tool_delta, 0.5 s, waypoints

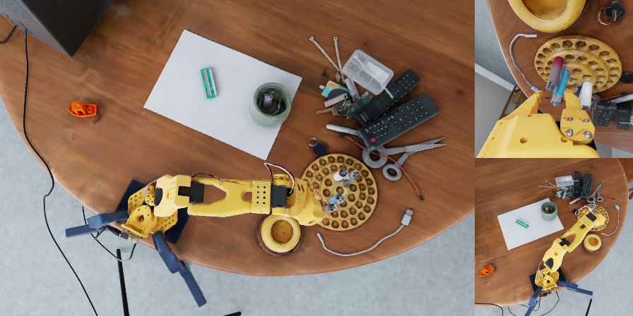R 153 781 83, 58 81 -3, -28 23 93, 26. Camera 880, 0 98 22, 100 0 0

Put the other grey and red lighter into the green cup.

R497499538500499500499
